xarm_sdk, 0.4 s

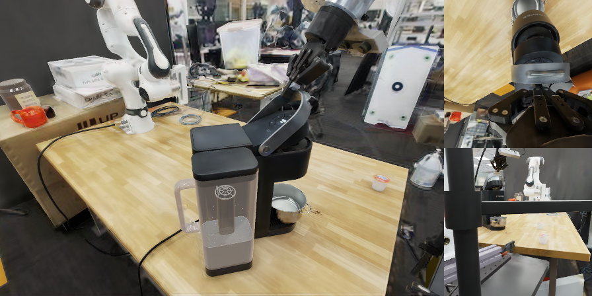R 546 177 389, 23 45 -86, -87 50 3, 0. Camera 259 589 527, 69 -53 -50, -62 -78 -3
arm.set_servo_cartesian([545.7, 177.1, 389.4, 177.9, 30.3, -121.0])
arm.set_gripper_position(2)

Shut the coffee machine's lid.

arm.set_servo_cartesian([511.6, 139.8, 342.2, 179.9, 43.0, -118.4])
arm.set_gripper_position(0)
